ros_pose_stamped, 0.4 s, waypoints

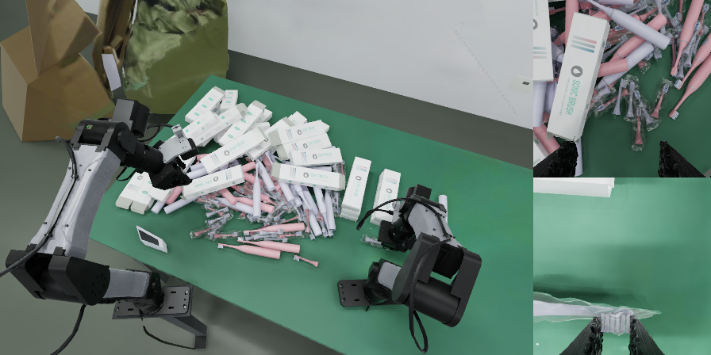R 132 -384 31, 2 -2 -100, -36 -93 2, 18. L 253 197 274, 22 -48 -85, -91 -42 1, 50. Camera -173 4 884, 56 -2 -83, -4 -100 0
right_pose: {position: {x: 0.1317, y: -0.3841, z: 0.0309}, orientation: {x: 0.983, y: -0.183, z: 0.012, w: 0.010}}
right_gripper: {position: 0.0181}
left_pose: {position: {x: 0.2532, y: 0.1965, z: 0.2736}, orientation: {x: 0.810, y: -0.518, z: 0.230, w: 0.151}}
left_gripper: {position: 0.0496}

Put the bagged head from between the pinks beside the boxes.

right_pose: {position: {x: 0.1412, y: -0.3843, z: 0.0300}, orientation: {x: 0.984, y: -0.175, z: 0.041, w: 0.007}}
right_gripper: {position: 0.0126}
left_pose: {position: {x: 0.2533, y: 0.1967, z: 0.2737}, orientation: {x: 0.813, y: -0.513, z: 0.232, w: 0.149}}
left_gripper: {position: 0.0502}
